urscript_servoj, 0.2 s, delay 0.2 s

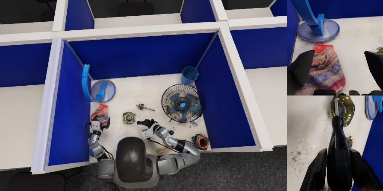R joints -25 -55 37 -46 -36 28 51, 242 -63 102, 49 49 -72, 67 32 67, 31. L joints -4 6 32 -29 0 35 -44, 290 223 96, 93 -22 -29, -22 -97 3, 82. Camera 55 -37 1101, 35 -1 -94, -4 -100 0
servoj([-0.4450, -0.9584, 0.6428, -0.8002, -0.6333, 0.4861, 0.8878]) # right
rq_move(158) # right
servoj([-0.0753, 0.1121, 0.5631, -0.5055, -0.0056, 0.6154, -0.7702]) # left
rq_move(0) # left

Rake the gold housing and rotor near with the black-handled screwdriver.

servoj([-0.3318, -0.9926, 0.5716, -0.8362, -0.6143, 0.4012, 0.8560]) # right
rq_move(255) # right
